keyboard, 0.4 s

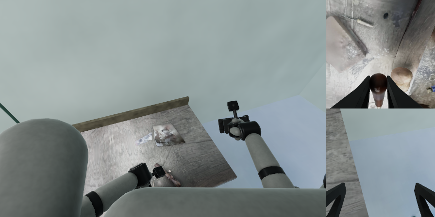R 341 628 515, 13 69 71, 98 -21 2, 89. L -88 780 246, 2 100 0, 50 -1 -87, 21. Base. Camera 848, 0 71 70, 100 -1 0

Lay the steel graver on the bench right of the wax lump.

L> d40 f3 w9 e6 j1 x7
